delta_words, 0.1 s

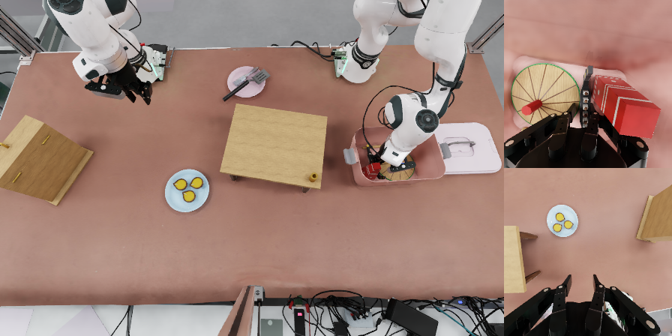R -389 707 503, 0 100 0, -98 0 18, 49. L 504 1016 390, 0 100 0, -98 0 -20, 35. Camera 1046, -2 94 34, 100 2 0

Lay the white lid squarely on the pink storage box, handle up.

R right 0 close 1 L left 3 up 59 cw 1 close 1
